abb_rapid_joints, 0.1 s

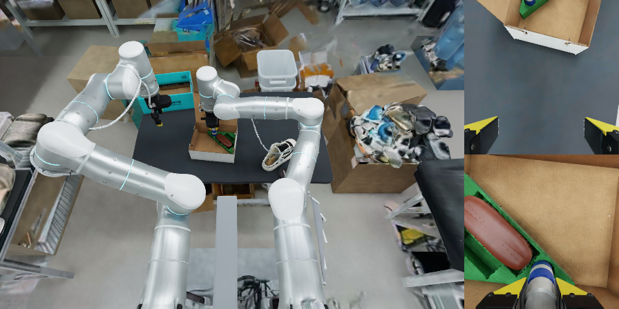R joints -18 24 9 100 -85 9 -11, 808 122 95, -1 1 -100, 1 100 1, 27. L joints 127 86 8 96 54 14 -11, 739 392 270, 0 0 -100, -99 -12 0, 85. Camera -117 -18 1266, 53 2 -85, 0 -100 -2
T_ROB_R: MoveAbsJ [-18.2,23.7,8.9,100.1,-85.1,8.9,-11.2], vmax, fine, tool0;
T_ROB_R: g_MoveTo 26.8;
T_ROB_L: MoveAbsJ [126.5,85.8,7.6,95.9,53.8,13.8,-11.4], vmax, fine, tool0;
T_ROB_L: g_MoveTo 84.8;

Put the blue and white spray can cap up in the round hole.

T_ROB_R: MoveAbsJ [-18.3,23.7,8.4,100.1,-85.2,9.4,-11.2], vmax, fine, tool0;
T_ROB_R: g_MoveTo 0.0;
T_ROB_L: g_MoveTo 85.1;
